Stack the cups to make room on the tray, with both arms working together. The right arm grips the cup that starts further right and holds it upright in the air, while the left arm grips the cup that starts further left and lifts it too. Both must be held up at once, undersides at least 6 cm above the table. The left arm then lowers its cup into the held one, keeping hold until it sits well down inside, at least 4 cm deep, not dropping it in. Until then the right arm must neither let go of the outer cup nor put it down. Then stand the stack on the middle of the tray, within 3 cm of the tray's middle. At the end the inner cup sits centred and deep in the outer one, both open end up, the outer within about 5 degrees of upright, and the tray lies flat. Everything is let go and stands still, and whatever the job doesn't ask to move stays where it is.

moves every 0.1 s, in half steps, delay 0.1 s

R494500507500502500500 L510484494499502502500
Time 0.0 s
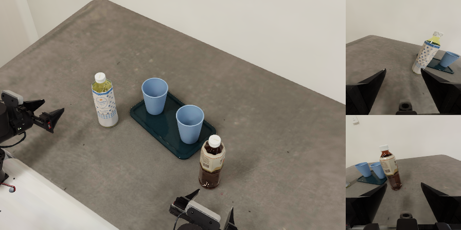C551 R527724366543522587587514453088 L410727443561525575579477443089

R486500515498504499500 L522470489497504505500
R476500529496510499500 L543432487495508511500
R470498535498516499500 L557408486493510512500
R464492542501522496500 L571394496491514516500
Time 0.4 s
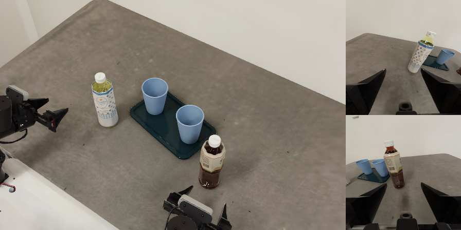C551 R521726370543526586588511453088 L416720440563532570577480440089

R463486546505526497500 L577400506488516522500
R457484553509526498500 L586410521485518525500
R454486556511524499500 L592420529484522529500
R451494559509522498500 L597436540483526531500
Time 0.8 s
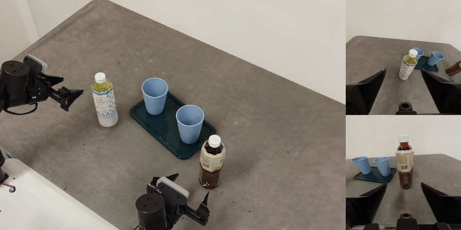C551 R512727379553527580583505444088 L431701443565547561573485434089

R451500561507522498500 L597448547485526533500
R453508568507520498500 L601472554484526535500
R458512574505520495500 L605490557484526535500
R469516585503518495500 L603526550487524534500
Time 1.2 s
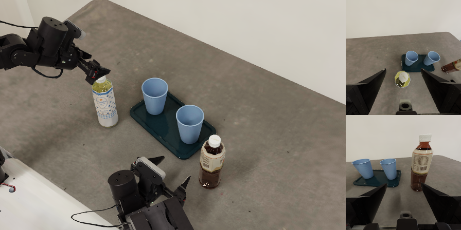C551 R502728392562524575576504435088 L451692454561565545565491425089

R480518592502516494500 L601550539490520530500
R498520595498512493500 L590576520493514525500
R510518594496510493500 L582590503495510519500
R518516579495506495500 L564586492499504512500
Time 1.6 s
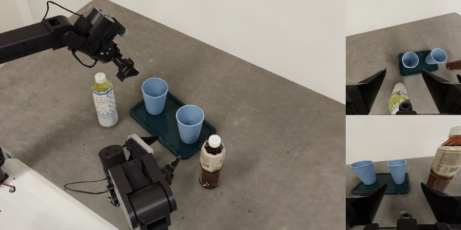C551 R498731411569521569570503429088 L469704460552579533558496418089

R518516565495502495500 L553572489502500507500
R515514543 L536548491
R511512530 L525534492
R507510514 L515516498
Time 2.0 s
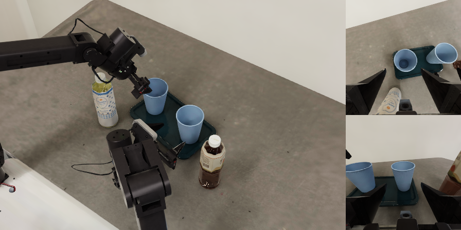C551 R501732422571520567568500427088 L476716457548582532556499417089

R503510505 L510506503
R502508501 L508504502
R502510501 L506504502
R502510501 L506504502
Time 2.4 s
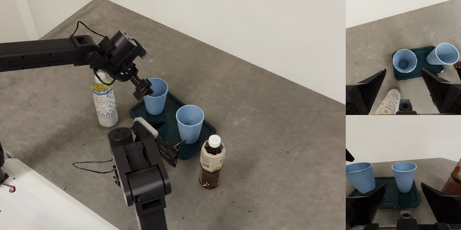C551 R501732423571520567569500427088 L477717457548581533557499418089

R502510501 L506504502
R500506500 L504502501
L504498501
L504498501
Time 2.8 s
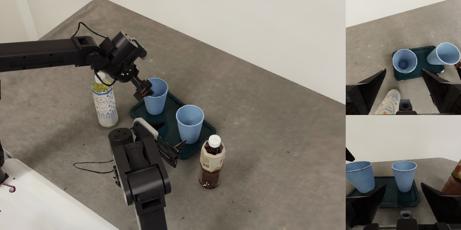C551 R501733423571520567569499427088 L477718457548581533557500418089

hold
hold
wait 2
R510506509 L507506504
R519510515 L515512506
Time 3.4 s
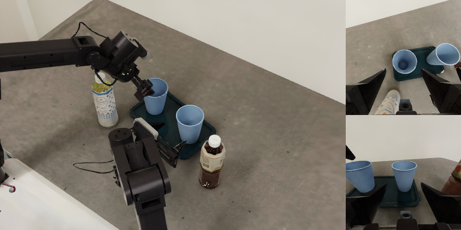C551 R502734424571520567569499427088 L478718458548581533557500418089

R532514527 L524522511
R538512535 L529528514
R542512538 L529534516
R540510538 L525534515
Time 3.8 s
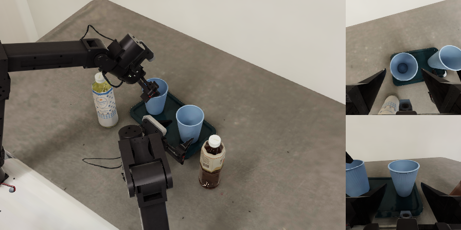C551 R508737428572521566568498427088 L482723460548581533557500418089

R529508531 L519526513
R522506525 L513520512
R512502516 L509512506
R508500510 L505508503
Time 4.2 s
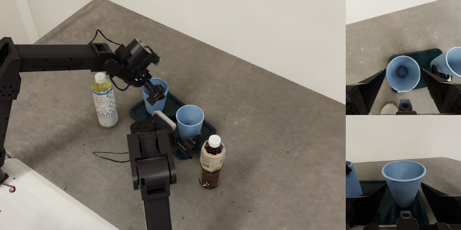C551 R513738434572521567568499427088 L486728461548581533557500418089

R503498505500500500470 L503502503500500500480
R501496502500500500470 L501498502500500500480
R500498500500500500482 L500500500500500500488
R500498500500500500487 L498500499500500500488
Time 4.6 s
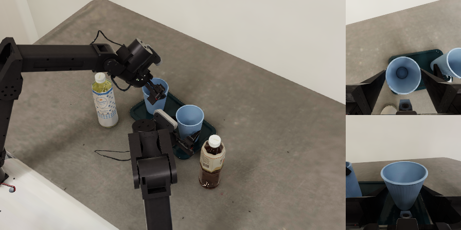C551 R514738434571521567568499427072 L487728462548581533557500418082

R500498500500500500487 L498500501500500500488
R500498500500500500487
R498490499500498500490 L498484499
R496482499502496501490 L499470498500504500490
R485468496502490501490 L496438493500510500490
R471458492502484501490 L495416486500516500490
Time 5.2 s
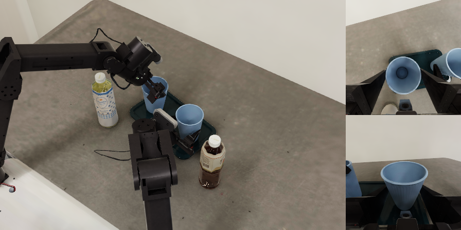C551 R514737434570521568570498428072 L486725462548581533556500417082

R446452486502472501490 L489396470500526500490
R425452480502464501490 L484390459498532501490
R407454475502458501490 L478390444498540501490
R402456472502454501490 L473396437499544504490
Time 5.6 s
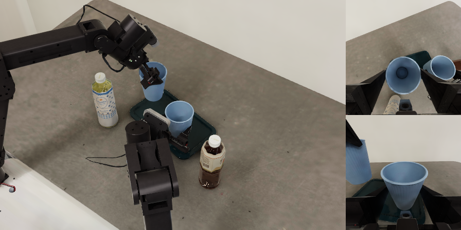C551 R504729431557522579581499442072 L486705457554580525543499410082

R398464471502450501490 L470406428499548504490
R400470471502446501490 L469414421499550504490
R408474473502446501490 L467426413497552503490
R413474477504446501490 L468436409497552503490
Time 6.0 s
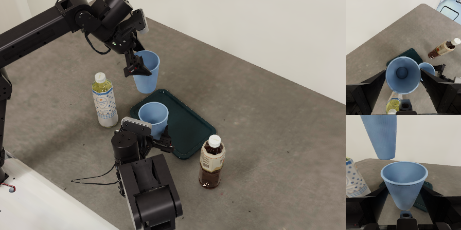C551 R483723424525523594597499475072 L481683444560580508513500401082

R425478480504448501490 L464458403497552505490
R434482482504448501490 L461468397497554503490
R457484491504460501490 L462484403498546501490
R476486496504472501490 L466490412498538499490
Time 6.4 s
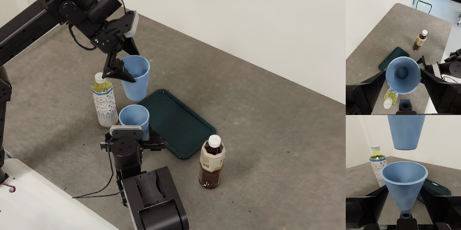C551 R472721421498523597600500502072 L475677429558581491487499401082

R488488499504484501490 L478498436498524499490
R494490500504492501490 L485504455498516499490
R496490501 L492502475498508499490
R500490500 L497496487
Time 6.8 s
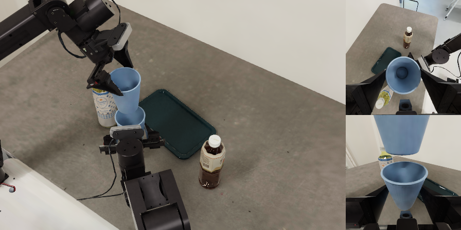C551 R470721420489523597599500512072 L471677419556582484474498404082

R500490500 L500496494
R500490500 L500496494
R498492501 L500496494
R499494502 L500496494
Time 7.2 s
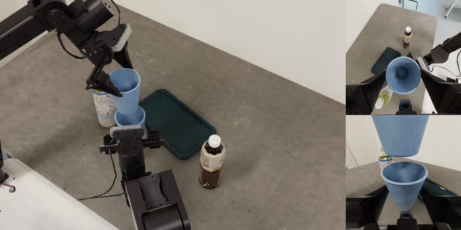C551 R470720420488522597599500512072 L471677419556581483473499404082

L499498496
L499498496
hold
hold
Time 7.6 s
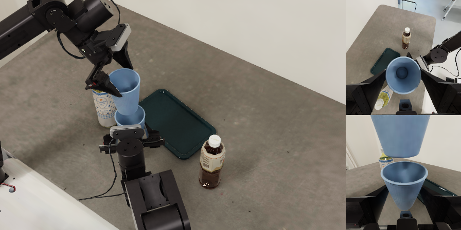C551 R470720420488521597599500512072 L471676418556581482472498404082

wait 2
L502510499
L505522497
L507540496
L507550498498498499490
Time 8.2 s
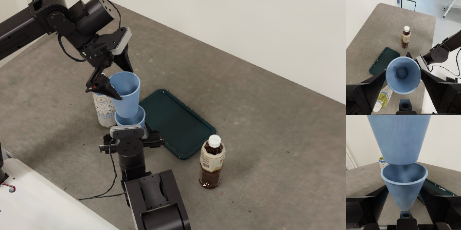C551 R470719420488521597599500512072 L471680417555581481472497404082

L506558500
L506562502
L508554502
L505544503
